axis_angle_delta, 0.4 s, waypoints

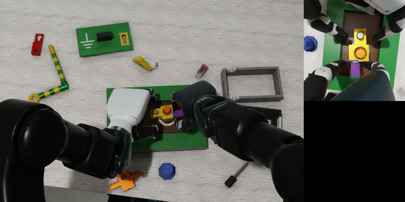R 491 -20 79, -12 27 -96, 96 28 -4, 29, tips -6 68 200, 0 114 197, -12 80 139, -35 88 135, -57 99 133. L 488 30 89, 9 -51 -86, 99 16 1, 39, tips -16 76 182, -7 168 173, 5 111 123, 28 117 119, 51 127 115. Camera 196 -3 1006, 33 5 -94, 14 -99 0

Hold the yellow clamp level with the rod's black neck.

right position: 0.1 -0.3 0.0; rotation: -0.92 0.35 -0.19 1.2; gripper: 4.0; index: 0.0 0.0 0.0
left position: 0.0 0.0 0.0; rotation: -0.41 -0.91 -0.06 0.2; gripper: 4.5; thumb: 0.0 0.0 0.0; index: 0.0 -0.1 0.0
